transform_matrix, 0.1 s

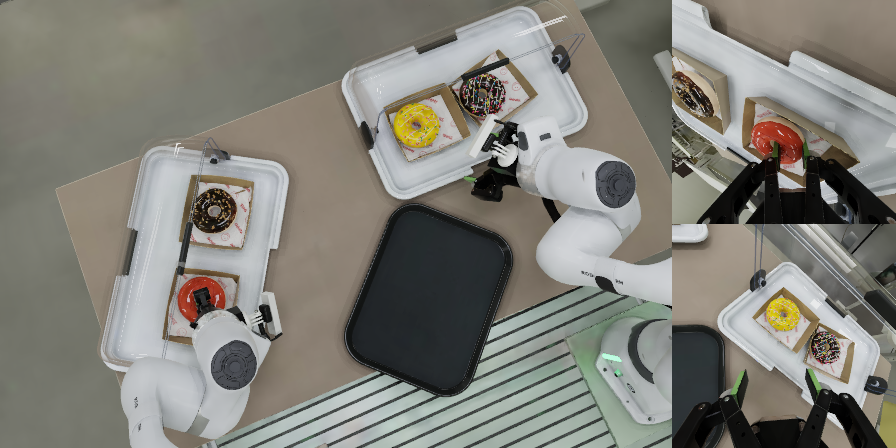R 472 -204 116, 51 20 -84, 63 -75 20, 88. L 404 396 29, 39 18 -91, -92 8 -38, 36. Camera 221 197 1299, 19 -8 -98, -38 -93 0
right matrix: 0.587 0.631 0.508 0.472 0.629 -0.750 0.204 -0.204 0.509 0.200 -0.837 0.116; gripper: 0.088
left matrix: -0.007 -0.922 0.386 0.404 -0.981 0.081 0.178 0.396 -0.196 -0.377 -0.905 0.029; gripper: 0.036

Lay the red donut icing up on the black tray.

left matrix: -0.005 -0.922 0.386 0.403 -0.981 0.080 0.178 0.397 -0.195 -0.378 -0.905 0.032; gripper: 0.000
